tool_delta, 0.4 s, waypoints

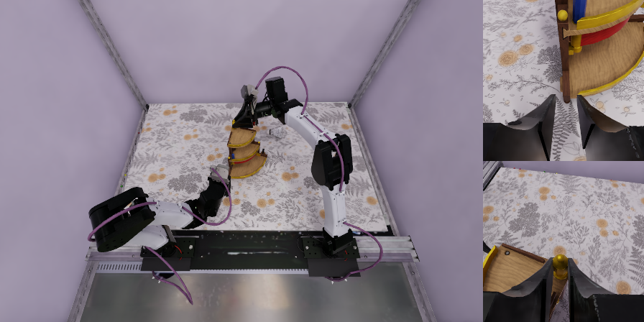R -38 628 550, -98 17 -13, -14 -2 99, 16. L -80 775 384, 25 24 94, 96 3 -26, 24. Camera 858, -2 86 51, 100 2 0

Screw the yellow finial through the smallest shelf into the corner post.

R500500500500500500484 L498501514501503495499
